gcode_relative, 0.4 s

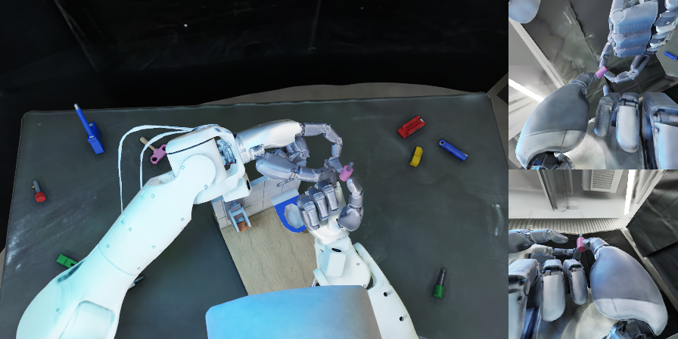R 409 -116 323, 18 -11 98, -76 -64 6, 15, tips -39 -84 195, -36 -103 194, -20 -77 98, -1 -80 91, 17 -86 81. L 425 -92 339, -47 -84 -26, 88 -45 -16, 27, tips -45 80 196, -44 115 195, -20 75 101, 1 78 94, 18 84 83. Camera 176 51 1037, 33 -2 -94, -6 -100 0

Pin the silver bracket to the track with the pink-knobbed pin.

T1 G91 G1 X-1.3 Y7.3 Z-12.7 A-4.5 B3.9 C7.3 S0.0
T2 G91 G1 X0.0 Y0.0 Z0.0 A0.0 B0.0 C0.0 S29.8
